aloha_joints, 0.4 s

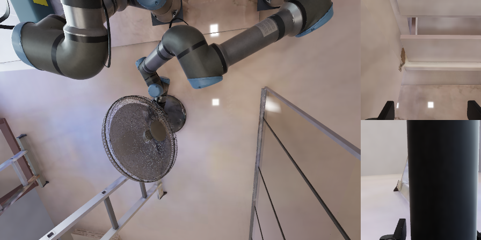R joints 204 -18 59 -41 43 -180, -655 429 125, -94 35 2, 35 94 0, 67. L joints 72 -126 111 -100 -81 -18, 373 310 604, 47 0 -89, 2 -100 1, 87. Camera -239 6 1111, -36 22 -91, -9 -98 -20
[1.257, -2.191, 1.929, -1.744, -1.419, -0.307, 1.00, 3.557, -0.308, 1.026, -0.712, 0.757, -3.148, 0.76]

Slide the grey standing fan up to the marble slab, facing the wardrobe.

[1.257, -2.191, 1.929, -1.744, -1.419, -0.307, 1.00, 3.593, -0.309, 1.031, -0.722, 0.699, -3.143, 0.75]
